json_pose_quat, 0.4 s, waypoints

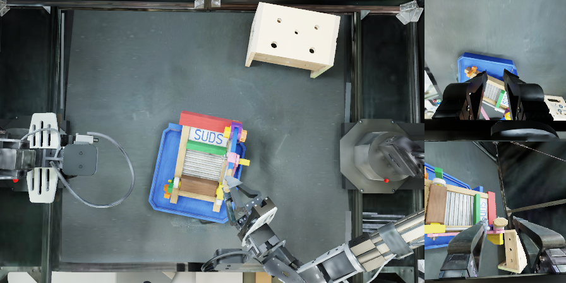R -64 -47 234, 70 59 -40, 56 -11 82, 40. L -6 251 248, 0 -26 -97, 100 1 0, 22. Camera -4 -1 859, 5 -2 -100, 1 -100 2
{"right": {"position": [-0.064, -0.047, 0.234], "rotation": [0.113, 0.518, 0.656, 0.537], "gripper": 0.040}, "left": {"position": [-0.006, 0.251, 0.248], "rotation": [0.092, 0.698, 0.704, -0.093], "gripper": 0.022}}

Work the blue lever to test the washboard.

{"right": {"position": [-0.063, -0.047, 0.234], "rotation": [0.115, 0.518, 0.660, 0.532], "gripper": 0.000}, "left": {"gripper": 0.023}}
